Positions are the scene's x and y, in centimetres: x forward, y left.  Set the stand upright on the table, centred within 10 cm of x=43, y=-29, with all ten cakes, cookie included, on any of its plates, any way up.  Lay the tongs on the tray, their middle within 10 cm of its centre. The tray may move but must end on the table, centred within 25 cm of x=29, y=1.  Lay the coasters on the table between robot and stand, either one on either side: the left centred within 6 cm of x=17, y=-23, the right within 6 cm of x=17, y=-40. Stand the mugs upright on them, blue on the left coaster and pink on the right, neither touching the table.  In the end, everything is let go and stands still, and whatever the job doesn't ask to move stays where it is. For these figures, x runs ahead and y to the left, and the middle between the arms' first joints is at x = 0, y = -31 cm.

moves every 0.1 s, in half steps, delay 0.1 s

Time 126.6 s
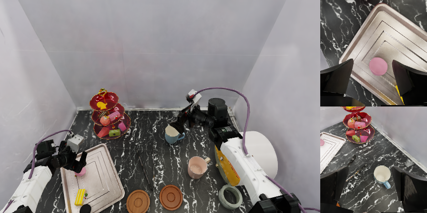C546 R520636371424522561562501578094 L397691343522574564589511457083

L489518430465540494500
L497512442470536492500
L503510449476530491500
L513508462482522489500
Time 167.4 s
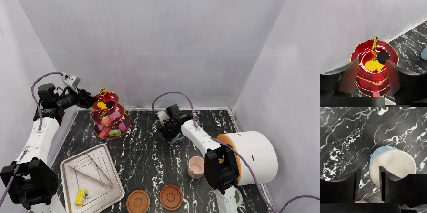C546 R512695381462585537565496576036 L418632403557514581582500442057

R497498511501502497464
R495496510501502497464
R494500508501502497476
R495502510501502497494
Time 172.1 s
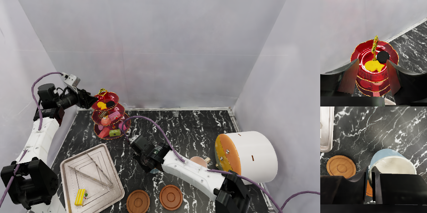C546 R480684328468586540574496567007 L418633403557514581582500442057

R440476368503542501494
R442474375504542501494
R451492404506540498494
R467522427505536496494
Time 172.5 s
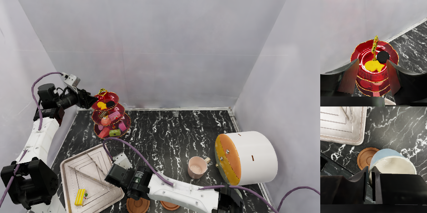C546 R466680304468585543580500560007 L418633403557514581582500442057

R499546465503530491494
R518548497505526490494
R524530516508520491494
R522518516508516491494
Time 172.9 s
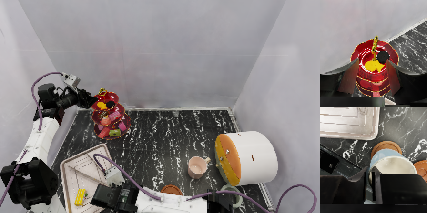C546 R464687298473586543584499554007 L418633403557514581582500442057

R515508514507512496494
R513504515507510496494
R513504515506508494494
R515504514506508494494
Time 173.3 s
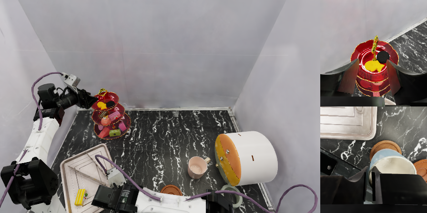C546 R464687298473586544585500552007 L418633403557514581582500442057

R514504512506508494494
R513506508504506492494
R512506505502504493494
R511506501500502494494
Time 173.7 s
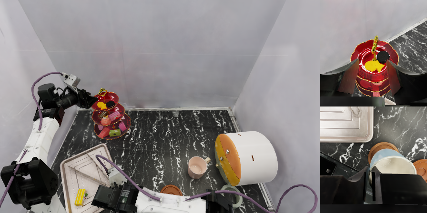C546 R465687300476585548587497549007 L418633403557514581582500442057

R506502500
R504496499
R500496500
R498496501
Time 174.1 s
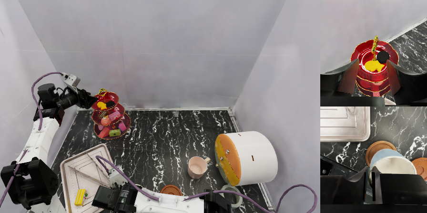C546 R466688300478585548587495549007 L418633403557514581582500442057

R497494499
R497494499
R497494499
R497494499
R496494499
R496494499
R490506501502498506494
R482518503500498508494
R486528502500498508494
R492538500501498504494
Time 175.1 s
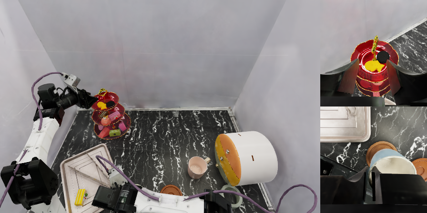C546 R465689300476584548587497549007 L418633403557514581582500442057

R502534499500498500494
R506522498499498498494
R502514499499498498526
R502512499499498498526
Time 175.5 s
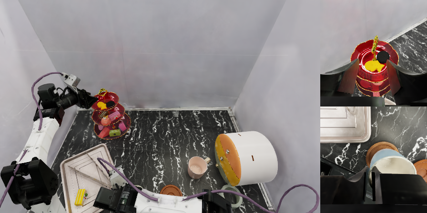C546 R465691300477585548587496549009 L418633403557514581582500442057

R501512497499498498522
R501514497
R501514496
R501514496
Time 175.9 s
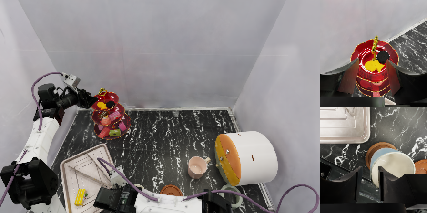C546 R465691300477584549587496548032 L418633403557514581582500442057

R501514496
R503514495
R505512494
R503510495
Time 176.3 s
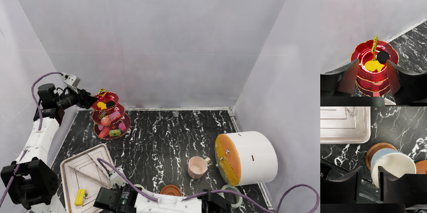C546 R465692300477584549587495549032 L418633403557514581582500442057

R501506496
R499504496
R499502496
R499502496
R499502496
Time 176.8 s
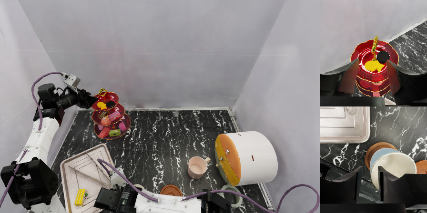C546 R465692300477585548587495549032 L418633403557514581582500442057

hold
hold
hold
hold
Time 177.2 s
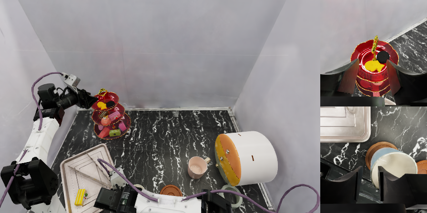C546 R465693300477585548587496549032 L418633403557514581582500442057

R501476497
R503450495
R506408492
R507376489
R553392502
R603424516
